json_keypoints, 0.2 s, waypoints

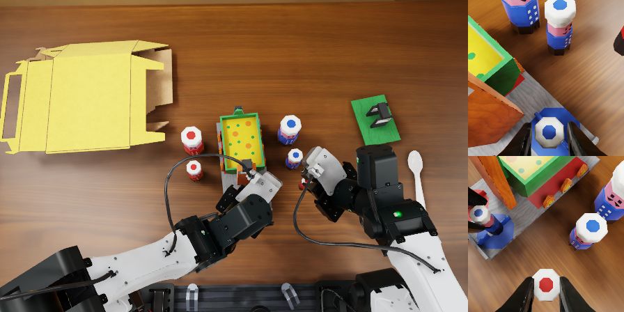R 227 -137 122, 42 49 -76, 76 -65 0, 19. L 214 -31 81, 59 -43 -69, -63 -77 -6, 27. Camera 28 21 917, 31 0 -95, -1 -100 0
{"right": {"points": [176.5, -196.5, 213.3, 212.0, -124.7, 121.8, 241.5, -149.9, 121.8]}, "left": {"points": [143.2, 19.9, 162.9, 199.4, -49.2, 79.1, 228.9, -12.9, 82.1]}}

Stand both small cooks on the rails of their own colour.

{"right": {"points": [175.7, -194.1, 215.8, 216.6, -126.7, 124.6, 235.8, -143.1, 124.5]}, "left": {"points": [142.9, 18.3, 187.2, 200.2, -52.8, 106.0, 229.1, -17.3, 108.3]}}
